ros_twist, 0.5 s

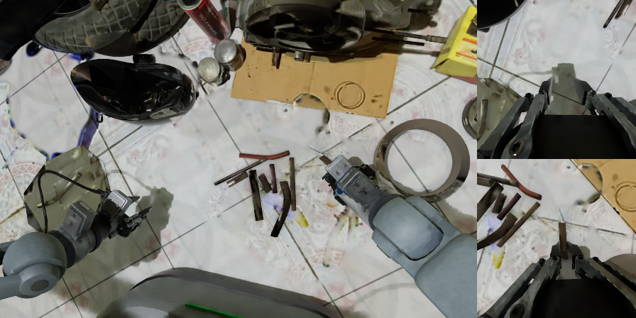R 337 -170 17, 26 36 -90, 81 -58 0, 14. L 190 268 70, 28 -12 -95, -43 -90 -1, 41. Camera 334 -150 864, 0 24 -97, 14 -96 -24

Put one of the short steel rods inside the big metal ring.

right_twist: {linear: {x: -0.001, y: 0.002, z: 0.079}, angular: {x: 0.00, y: 0.00, z: 0.00}}
right_gripper: {position: 0.000}
left_twist: {linear: {x: 0.000, y: 0.000, z: 0.000}, angular: {x: 0.00, y: 0.00, z: 0.00}}
left_gripper: {position: 0.041}
